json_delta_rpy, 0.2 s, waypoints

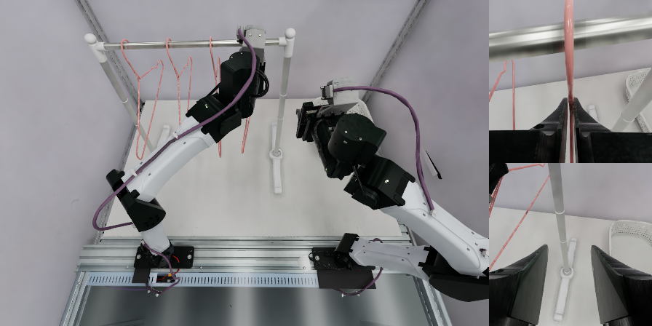R 276 -135 439, 99 14 -1, 14 -99 2, 46. L 414 -1 448, 98 -16 -7, -17 -99 -1, 4. Camera -121 11 851, 51 2 -86, 1 -100 -2

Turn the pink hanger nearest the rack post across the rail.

{"right": {"grip": 0.55}, "left": {"position": {"x": -2.1, "y": 3.4, "z": -7.7}, "rotation": {"roll": 0.6, "pitch": 1.0, "yaw": 10.3}, "grip": 0.00}}
